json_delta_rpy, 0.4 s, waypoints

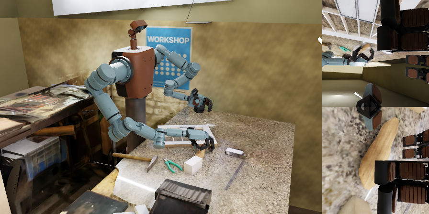R 492 -110 32, 1 -2 -100, -100 4 -1, 63, tips -74 -67 113, -88 -140 119, -65 -152 116, -14 -82 62, 5 -92 53. L 407 187 196, 21 -97 -14, 80 26 -54, 71, tips -75 69 112, -87 150 116, -64 163 113, -12 83 61, 8 92 53. Base. Camera 832 -1593 843, -35 87 -34, 93 38 0

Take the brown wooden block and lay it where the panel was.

{"right": {"position": {"x": 2.2, "y": 4.0, "z": 79.4}, "rotation": {"roll": 1.4, "pitch": -0.2, "yaw": 0.1}, "grip": 0.45, "thumb": {"thumb_x": 0.2, "thumb_y": -0.2, "thumb_z": -0.2}, "index": {"index_x": -0.1, "index_y": -0.1, "index_z": 0.0}, "middle": {"middle_x": -0.1, "middle_y": -0.1, "middle_z": 0.0}, "ring": {"ring_x": 0.0, "ring_y": 0.3, "ring_z": -0.6}, "little": {"little_x": 0.0, "little_y": 0.2, "little_z": -0.5}}, "left": {"position": {"x": 0.1, "y": 0.2, "z": 0.1}, "grip": 0.50, "thumb": {"thumb_x": 0.3, "thumb_y": 0.2, "thumb_z": -0.2}, "index": {"index_x": 0.4, "index_y": -0.8, "index_z": 0.0}, "middle": {"middle_x": 0.1, "middle_y": -0.3, "middle_z": 0.0}, "ring": {"ring_x": 0.0, "ring_y": 0.2, "ring_z": 0.5}, "little": {"little_x": 0.0, "little_y": 0.0, "little_z": -0.1}}}
